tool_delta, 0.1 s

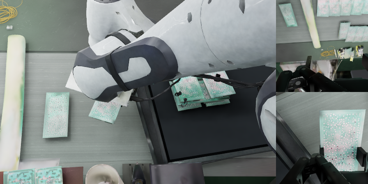R -23 755 497, 0 100 0, -96 0 30, 57. L -357 441 340, -2 87 50, -100 -1 -3, 88. Camera 852, 5 82 57, 100 -6 0

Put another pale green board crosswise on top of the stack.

R475471448500500531460 L500500500500500500501
